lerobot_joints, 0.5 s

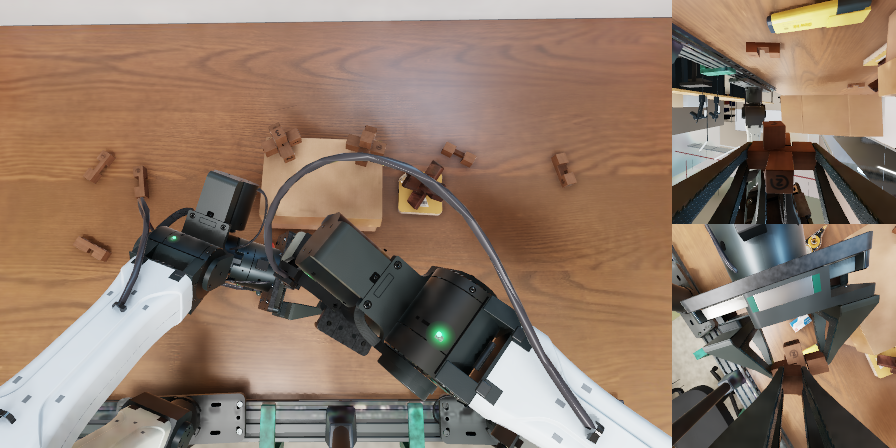R joints 52 81 69 -58 -6 -7, 183 6 191, 15 33 -93, 87 -50 -4, 17. L joints -23 86 45 -31 68 -110, 192 10 164, -22 -90 -38, 97 -24 0, 61. Camera 145 4 705, 25 1 -97, 0 -100 -1
{"right_j1.pos": 52.3, "right_j2.pos": 81.4, "right_j3.pos": 69.5, "right_j4.pos": -57.8, "right_j5.pos": -5.8, "right_j6.pos": -7.4, "right_grip.pos": 19, "left_j1.pos": -23.4, "left_j2.pos": 86.3, "left_j3.pos": 45.4, "left_j4.pos": -31.5, "left_j5.pos": 67.8, "left_j6.pos": -109.9, "left_grip.pos": 67}

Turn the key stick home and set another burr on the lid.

{"right_j1.pos": 55.7, "right_j2.pos": 81.1, "right_j3.pos": 69.4, "right_j4.pos": -57.8, "right_j5.pos": 1.9, "right_j6.pos": 19.5, "right_grip.pos": 0, "left_j1.pos": -23.3, "left_j2.pos": 86.5, "left_j3.pos": 45.6, "left_j4.pos": -31.5, "left_j5.pos": 68.5, "left_j6.pos": -109.8, "left_grip.pos": 22}
